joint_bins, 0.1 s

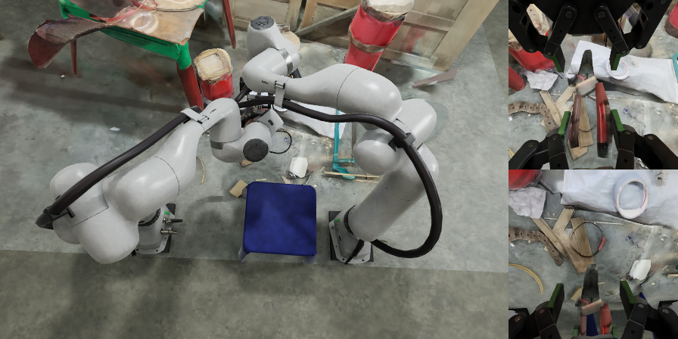R joints 41 10 3 -104 2 111 45, 428 -4 297, -6 0 -100, 0 -100 0, 76. L joints 6 -28 -65 -143 28 151 -82, 342 -6 298, 71 -1 -70, -1 -100 1, 56. Camera -232 3 1274, 35 0 -94, 4 -100 2

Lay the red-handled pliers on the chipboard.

128 128 128 128 128 128 128 215 128 128 128 128 128 128 128 43
